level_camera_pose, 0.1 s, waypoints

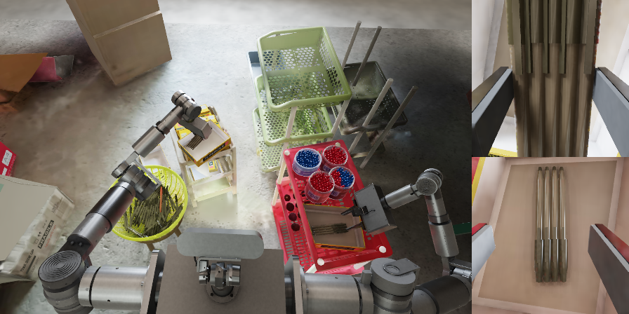R 408 1032 383, -53 84 -5, -9 1 100, 52. L -168 1048 792, 12 98 18, 82 0 -57, 41. Camera 1700, 0 84 54, 100 0 0
R602758346447584495491501600052 L458762448512598518582500443041

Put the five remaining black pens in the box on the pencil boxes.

R602758346448585495490500600052 L462761450512598519582501442038
